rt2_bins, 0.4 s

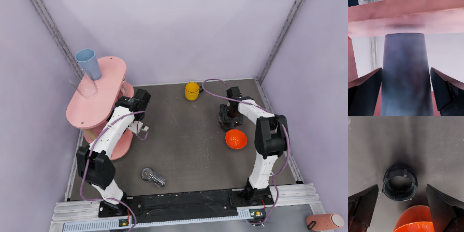R 391 -280 41, 29 -5 -96, -19 -98 0, 75. L 370 317 259, 38 66 -65, -86 50 0, 73. Camera -138 42 972, 55 -2 -84, -7 -100 -2

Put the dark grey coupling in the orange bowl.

0 126 127 120 127 130 129 41 123 69 129 128 128 98 163
